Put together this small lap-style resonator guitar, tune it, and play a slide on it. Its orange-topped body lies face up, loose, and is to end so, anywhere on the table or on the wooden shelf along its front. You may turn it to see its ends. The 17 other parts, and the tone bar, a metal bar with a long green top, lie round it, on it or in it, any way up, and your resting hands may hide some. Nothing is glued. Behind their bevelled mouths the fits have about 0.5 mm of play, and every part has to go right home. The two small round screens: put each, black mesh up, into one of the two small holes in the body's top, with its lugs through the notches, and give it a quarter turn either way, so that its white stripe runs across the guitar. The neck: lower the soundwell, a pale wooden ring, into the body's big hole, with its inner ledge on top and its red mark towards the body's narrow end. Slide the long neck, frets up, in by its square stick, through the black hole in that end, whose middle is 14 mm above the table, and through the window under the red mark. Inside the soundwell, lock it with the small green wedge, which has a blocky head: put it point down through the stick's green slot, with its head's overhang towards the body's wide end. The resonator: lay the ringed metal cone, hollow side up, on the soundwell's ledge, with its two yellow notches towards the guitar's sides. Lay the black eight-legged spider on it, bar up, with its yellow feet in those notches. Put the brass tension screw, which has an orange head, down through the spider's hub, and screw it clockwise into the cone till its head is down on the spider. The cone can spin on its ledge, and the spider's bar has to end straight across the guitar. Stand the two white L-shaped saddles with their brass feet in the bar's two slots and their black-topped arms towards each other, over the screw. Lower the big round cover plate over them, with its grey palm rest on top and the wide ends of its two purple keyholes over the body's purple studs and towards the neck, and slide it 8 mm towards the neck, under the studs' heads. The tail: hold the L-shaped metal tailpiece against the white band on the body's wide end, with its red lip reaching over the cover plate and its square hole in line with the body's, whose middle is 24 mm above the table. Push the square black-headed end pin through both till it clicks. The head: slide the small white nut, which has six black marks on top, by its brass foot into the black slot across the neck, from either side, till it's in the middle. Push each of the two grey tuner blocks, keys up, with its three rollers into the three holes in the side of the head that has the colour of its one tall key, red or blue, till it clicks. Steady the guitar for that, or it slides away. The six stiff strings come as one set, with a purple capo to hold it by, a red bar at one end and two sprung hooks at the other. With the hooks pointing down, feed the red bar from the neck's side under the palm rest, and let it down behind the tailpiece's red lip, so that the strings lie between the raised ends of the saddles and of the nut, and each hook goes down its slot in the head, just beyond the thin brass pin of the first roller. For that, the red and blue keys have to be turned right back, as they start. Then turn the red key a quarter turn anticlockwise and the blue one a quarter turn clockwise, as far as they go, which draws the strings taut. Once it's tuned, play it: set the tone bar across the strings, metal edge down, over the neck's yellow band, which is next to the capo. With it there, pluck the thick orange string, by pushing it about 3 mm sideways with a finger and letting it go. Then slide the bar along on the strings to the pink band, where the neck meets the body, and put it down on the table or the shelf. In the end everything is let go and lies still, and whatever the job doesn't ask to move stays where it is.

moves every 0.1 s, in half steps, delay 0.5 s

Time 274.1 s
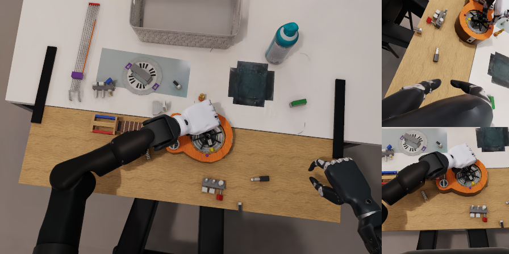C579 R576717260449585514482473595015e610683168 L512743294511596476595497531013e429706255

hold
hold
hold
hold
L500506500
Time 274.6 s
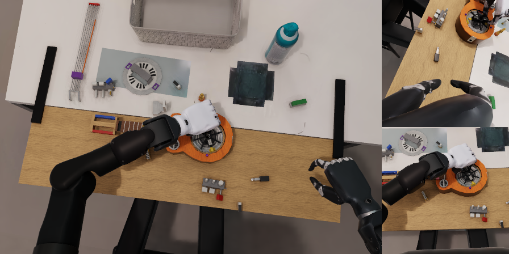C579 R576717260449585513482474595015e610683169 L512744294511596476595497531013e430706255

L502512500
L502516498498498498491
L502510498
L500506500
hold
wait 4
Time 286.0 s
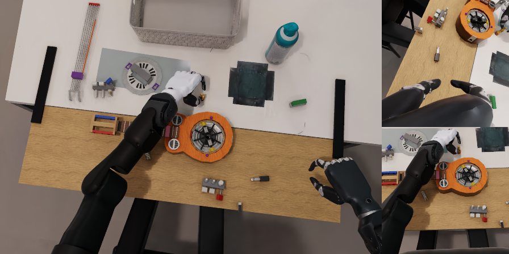C579 R576717260449585513482475595016e610683169 L510748323567570475536498593024e448710251

L496506499
L496506499
L496504501
hold
hold
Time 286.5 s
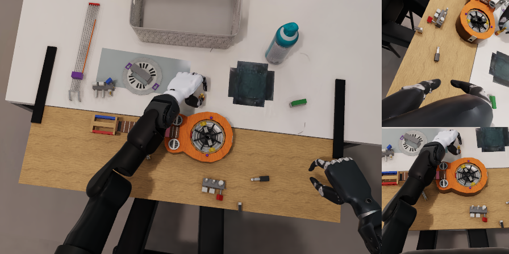C579 R576717260449585513482475595016e610683169 L511749323566571476536498593024e450711250

L500500500498498500474
L500500500498498500474
L500500500500500500493
L502500500500500500495
hold
hold
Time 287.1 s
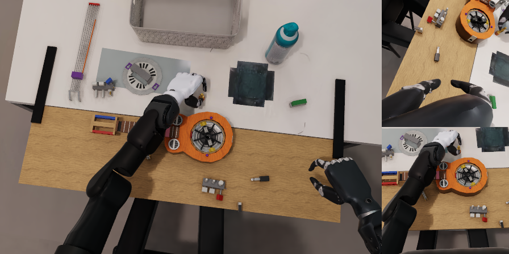C579 R576717260449585513482475595016e610683169 L510750323566571475536499593016e450711250

L500492500
L500484500
L500464500
L500448502
L499458504
L497478506
L496494503
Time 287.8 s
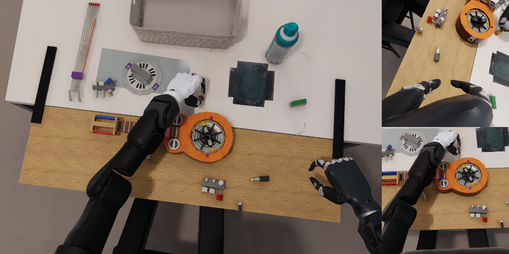C579 R576717260449585513482475595016e610683169 L510750323566571475536500593008e450711250

L496498503
L496498503
L496498503
hold
hold
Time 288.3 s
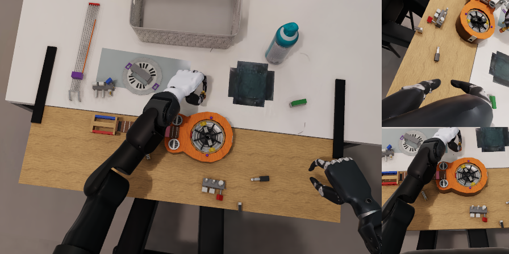C579 R576717260449585513482475595016e610683169 L511743322566570475536499593008e449710251

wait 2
R482500500502504516515
R462502503502508530515
R452508502501508536509
R450510501501508538500
R450506503501508540500 L499478490499502492496
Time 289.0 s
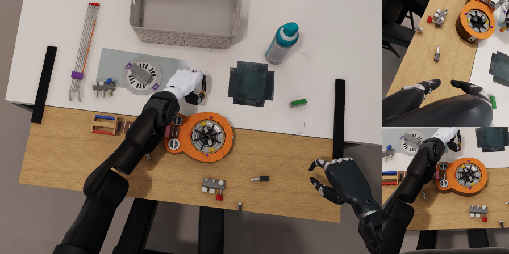C579 R576717260449585513482475595016e610683169 L511743323566571475536499593008e448710251

R450508503501508540500 L498456482496506484496e489520491
R450508503501510538500 L494454471493508475496e482536482
R448508501501510538500 L497462462489508465496
R446506501501508540500 L496474452487510461496
R448506503501508540500 L490480453487510463496
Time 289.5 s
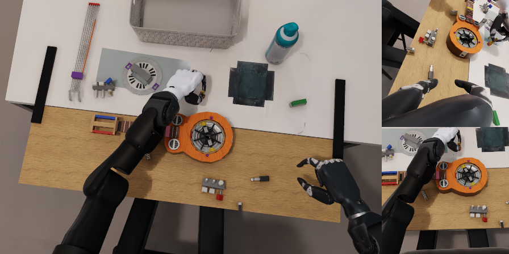C579 R568717261431570517495471596027e609690168 L511742322567570475536499593008e448711251

R448506503501510540500 L488480455487510465496
R448504503501510540500 L490480453487510465496e497546462
R448506501501510540500 L490478453489510465496e505546459
R448506501501510540500 L494478452489510461496
R448506501501508540500 L495478450487510461496
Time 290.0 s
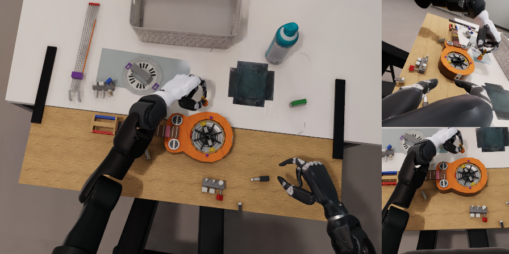C579 R555718262412541525513472595027e603705167 L510732313580548464543497590008e443719246

R448506503501508540500 L494480450487510463496
R446506503501510540500 L494478450487510465496
R444504501501510542500 L495478450487510465496
R443506499500508542500 L495478450489510463496
R446506501500508542500e433554497 L495478450489510463496
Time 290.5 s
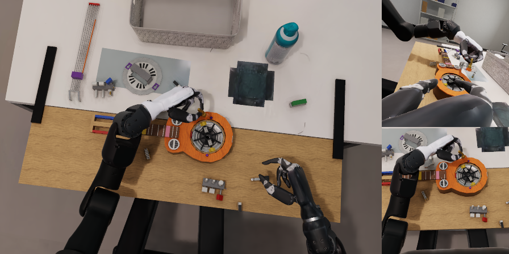C579 R545719263406515532528476593027e595719166 L508726303586522454549492587008e441727239

R446502503501508542500e429550497 L494480452487510463496
R446502503501508540500 L494478452487510463496
R466502502501506526500 L496488470493506477496
R470500502501506524500 L498490472493506481496
R474498503501508524500 L498484470493506479496
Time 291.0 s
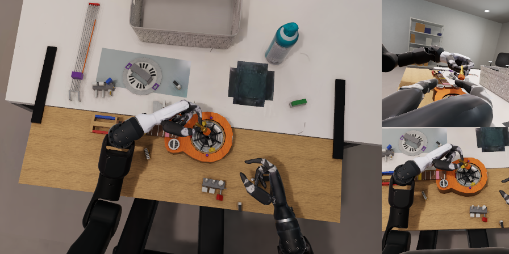C579 R533720264410484540542487590027e581733165 L506720291583491445553486583008e442734231

R470500504499506526500 L498482470493506477496e493514479
R478500501500504518500 L500490482494504485496e482510488
R484498504499502510500 L500500486497502492496
R487494506501502506500 L496496486497502490496
R487494506501502506500 L496492486496502488496
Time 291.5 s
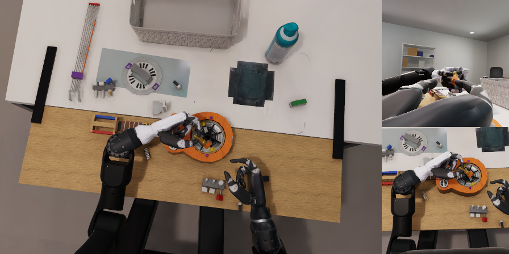C579 R524720265419462544549497587027e567742165 L505716283575469441555480581008e444739224

R487494506501502506500 L498492486496502488496
R487494508499502506500 L500490484498504488496e491506491
R485494508 L500490484498504486496e487506492
R487494506 L500496488499502492496
R494496503 L497500496
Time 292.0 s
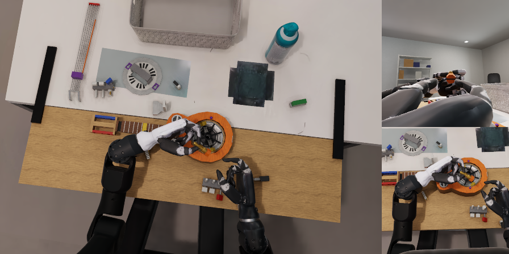C579 R520719265424453546551502586027e559745165 L504714278568458440556477580008e443741221

hold
hold
hold
R493494505
R485492510500502502500
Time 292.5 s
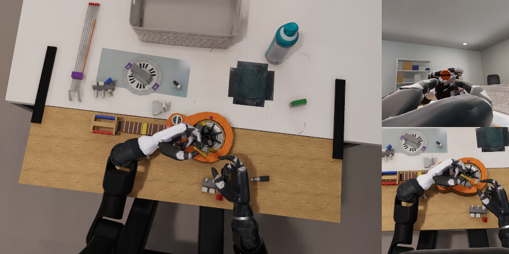C579 R517719267426451546551504586027e556746167 L504712275563452439556474579008e442742219

R481488509
R481490509
R487492506
R489492506
R489492508
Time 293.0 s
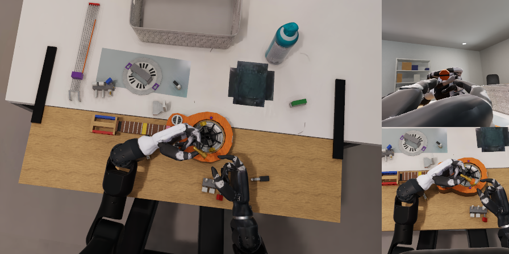C579 R516718267426451547552505585027e555747167 L504712275563451439556474579008e442742219

R489490508
R491492505
R492494503e508496511
R494496503e509496509
R496496501
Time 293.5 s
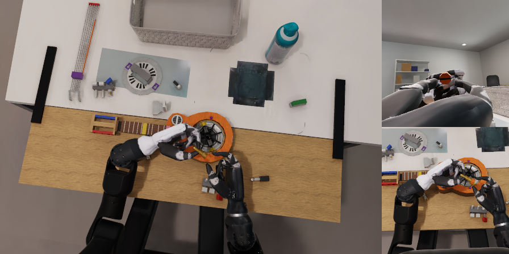C579 R513717269427451547552505585027e553747170 L504712275563451439556474579008e442742219

hold
hold
R502500498500500500470
R502498498500500500470
R500500500500500500486
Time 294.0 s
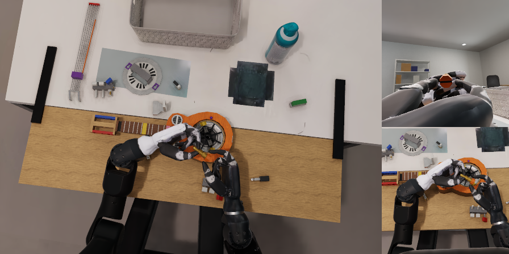C579 R511715270427451547552505585027e552747172 L504712275563451439556474579008e442742219

R500500500500500500486
R500500500500500500487
hold
hold
hold
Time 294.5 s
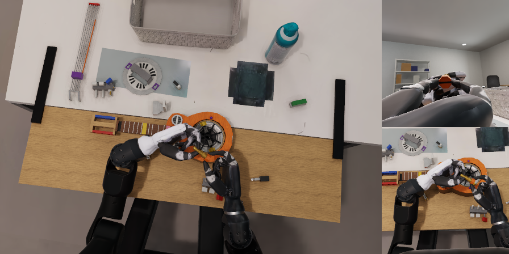C579 R511715270427451547552505585018e553747173 L504712275563451439556474579008e442742219

hold
L500502500498500500518
L500502500500500500518
L500500500500500500511
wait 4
L497504504
L491508509
L484512514
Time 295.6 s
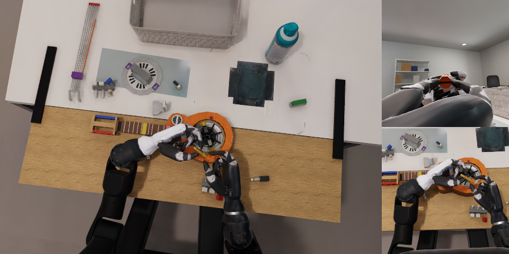C579 R511715270427451547552505585018e553747173 L504712275563451439556473579017e442742219

L482512516
L484510516
L491504509e481496511
L491502507e481496509
L491508507
L489510509
L489508511
L491504509
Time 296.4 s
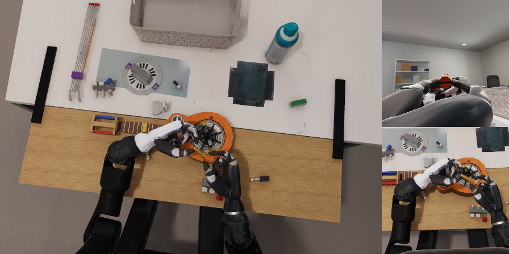C579 R511715270427451547552505585018e553747173 L501714278563451440555474579017e440742220

L495500505
hold
hold
hold
R501504506502494486490 L470500502508496513500
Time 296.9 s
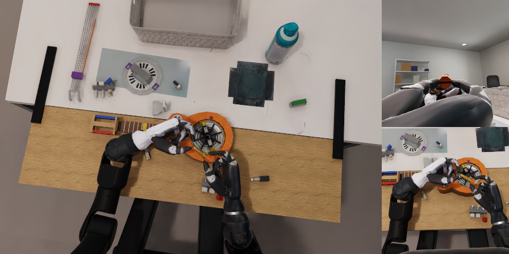C579 R511715270427451547552505585018e553747173 L499716280563451440555474579017e437741222

R502508512502488471490 L442500504516490526500
R504510516503484461490 L422502506521486534500
R506508517505482459490 L420504504521486534500
R506508517505482459490 L422504504521486534500
R507508519502484457490e577448550 L422502506521486534500
R507508519502484457490e575444551 L422502506521486534500e409480498
R509506519504484457490 L422504504521486534500e409476496
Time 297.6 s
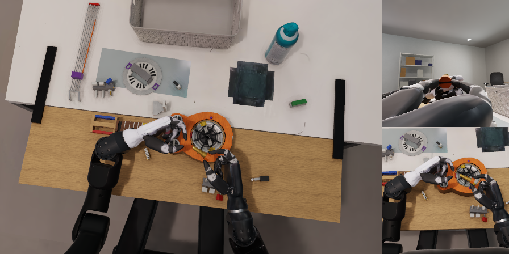C579 R511716271420458543548499588018e558745175 L493715280569462439555474579017e431741223

R509506519503484459490 L420506504521486536500
R507506519503484459490 L422506504521486536500
R507506519503484459490 L424502504519486534500
R507504519503484459490e547430554 L424502504519486534500
R509504521505486459490e543426555 L422502504521486534500
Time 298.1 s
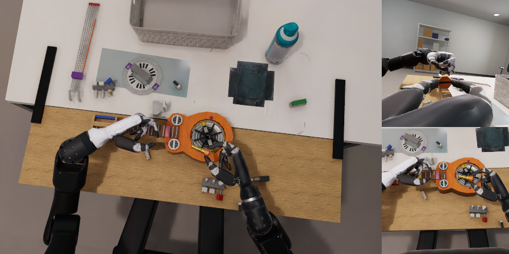C579 R511719275405486529531484594018e574735185 L475715282582493444553475581017e412738223

R509502523504484457490 L422504504521486534500
R509502523503484459490 L422504504521486536500
R507500523503486459490 L422502502521486536500
R507500521505486459490 L424500502521488534500
R507500521505486461490 L424502502521488534500
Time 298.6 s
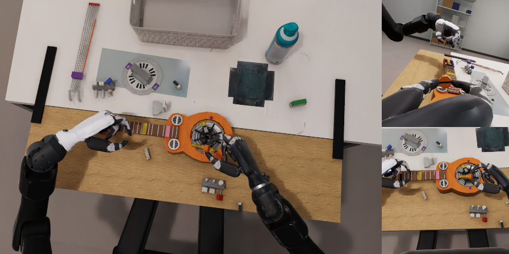C579 R511722278403518515510476597018e584723196 L457716283585526455551475582017e394732221

R507500523503486461490 L424502502519486534500
R507502523503486461490e501430550 L424502502519486534500
R505498524505484461490e497430551 L424502502521486534500
R505498522505484461490 L426502502520488532500
R502492518505490475490 L454502500513492519500
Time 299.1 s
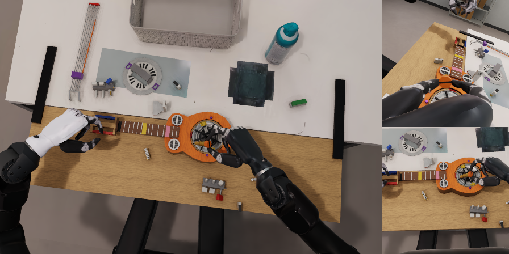C579 R511724281413549502488475596018e589708208 L439716284578556471549475584017e381724216

R500494514503490477490 L460502499510494517500
R502502512503490475490 L460502501511492519500
R500500512503490477490 L460504499511492519500
R498500514503488473490 L478502499506496511500
R498504516502484466490 L492502497
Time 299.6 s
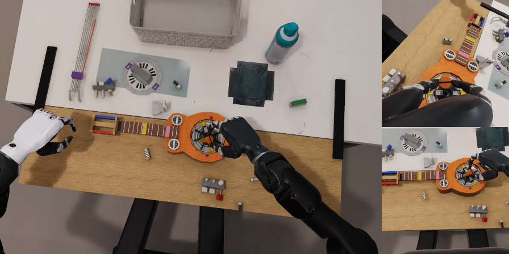C579 R512727285432573493469481593018e588695218 L422716285562578490546474585017e371718210

R496502519503482463490
R494500519503482463490
R494504515503488473490
R493506511502492486490
R497510506503496490490
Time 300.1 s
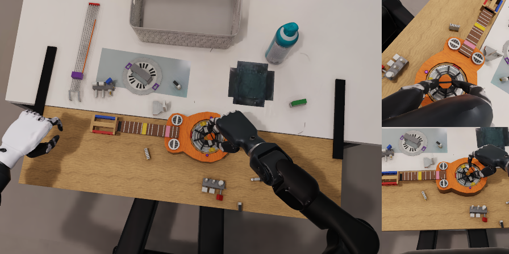C579 R514729287451586488458489590018e585688224 L415717285553585498545474585017e368716206

R501514504501496490490
R498514502501496492490
R499508504
hold
hold
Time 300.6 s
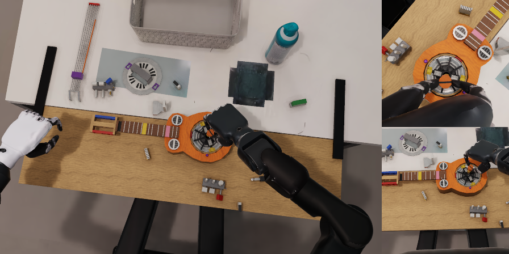C579 R513731290472595485447498585018e579681230 L414716285553585498545474585017e368716206

hold
hold
hold
hold
hold
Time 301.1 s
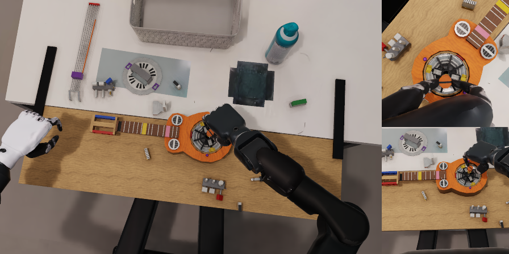C579 R513733290477596485445500584018e578681232 L414717285552585498545474585018e368716206

R498506500498500500490
R496510501496500499490
R496510499
R498504498
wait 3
R500504500
R500510500496500501490
R500512498
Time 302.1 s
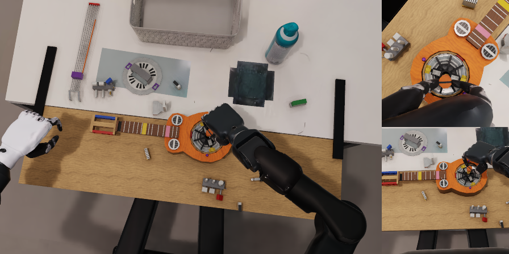C579 R513735290478596484445501583018e577682232 L414717285552585498545474585018e368716206

R499512496
R499512494
R501512494498500498490
R501512496
R499510496
R499512496
R500512498
R500512500e497520496
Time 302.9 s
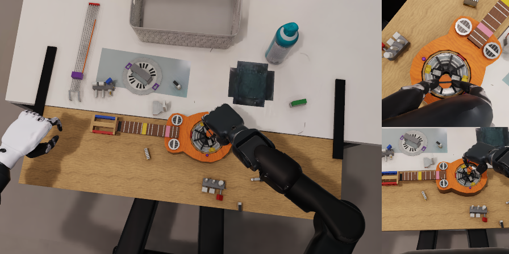C579 R513737290478596482445503583018e577682232 L414717285552585498545474585018e368716206

R500512500e497522496
R500512498
R499514496
R499516496
R499518496
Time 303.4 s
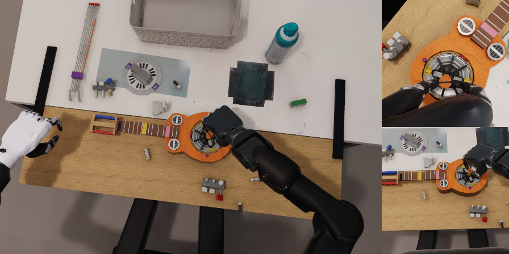C579 R513739289479596482444504583018e576683232 L414717285552585498545474585018e368716206

R501518496
R502516498
R502516498
R502516500
R500516502e497522496
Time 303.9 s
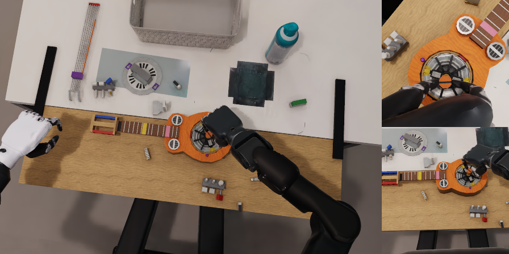C579 R513740290478596482445503583018e576686232 L414717285552585498545474585018e368716206

R499516504500500502490e497526494
R500512502
R502510500
R500504500
R500504500
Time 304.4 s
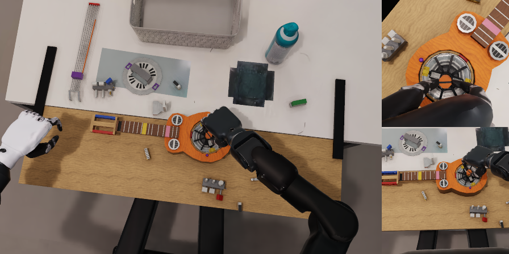C579 R513742290479596482444503583018e576688232 L414717285552585498545474585018e368716206

R500504500
R500504500
R500504500
R500504500
R502502500
R502498500
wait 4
R500500500502500500516
R500500500502500500516
R500500500500500500513
R502500500500500500505
hold
hold
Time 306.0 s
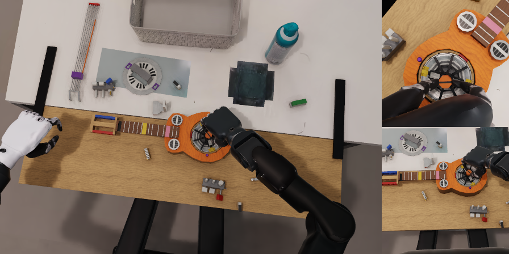C579 R513743290478596482444503583018e575690231 L414717285552585498545474585018e368716206

hold
R502492502
R502482502
R504466503
R504452503
R505462505
R503480504
R500494500
